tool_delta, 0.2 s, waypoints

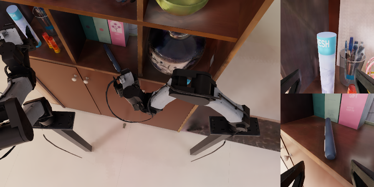R -86 898 474, -46 21 86, 88 -5 48, 67. L -493 711 576, -31 4 95, 95 0 31, 76. Camera 918, 0 92 39, 100 0 0

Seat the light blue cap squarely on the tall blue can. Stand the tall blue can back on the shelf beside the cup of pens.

R518509445495500506501 L499499500499500501499
